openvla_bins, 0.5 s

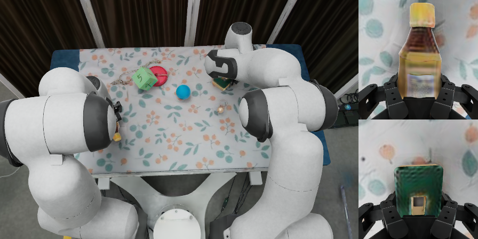R 208 -187 1274, -1 38 92, 72 65 -26, 63. L -294 -6 1182, -5 31 95, -88 44 -19, 57. Camera 1121, 2 -38 -92

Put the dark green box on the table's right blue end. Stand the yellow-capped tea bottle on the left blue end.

133 118 98 128 128 128 69 128 116 96 100 131 144 52
